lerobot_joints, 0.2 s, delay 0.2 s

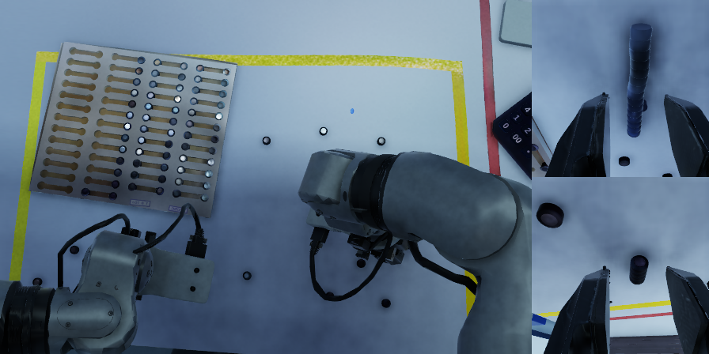R joints -95 -21 113 14 96 76 0, 206 -148 17, -16 -44 -89, 95 -31 -1, 33. L joints -52 65 -84 -46 28 78 -70, 165 174 20, 1 14 -99, -99 16 1, 32. Camera 155 -1 689, 19 3 -98, 3 -100 -3
{"right_j1.pos": -95.0, "right_j2.pos": -20.8, "right_j3.pos": 113.3, "right_j4.pos": 14.0, "right_j5.pos": 96.4, "right_j6.pos": 75.6, "right_j7.pos": -0.3, "right_grip.pos": 42, "left_j1.pos": -51.6, "left_j2.pos": 65.4, "left_j3.pos": -84.3, "left_j4.pos": -45.9, "left_j5.pos": 28.2, "left_j6.pos": 78.2, "left_j7.pos": -69.9, "left_grip.pos": 40}

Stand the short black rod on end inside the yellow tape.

{"right_j1.pos": -93.7, "right_j2.pos": -19.7, "right_j3.pos": 114.1, "right_j4.pos": 15.3, "right_j5.pos": 95.1, "right_j6.pos": 74.9, "right_j7.pos": -0.1, "right_grip.pos": 40, "left_j1.pos": -49.3, "left_j2.pos": 64.8, "left_j3.pos": -83.2, "left_j4.pos": -44.4, "left_j5.pos": 28.9, "left_j6.pos": 76.7, "left_j7.pos": -69.4, "left_grip.pos": 40}
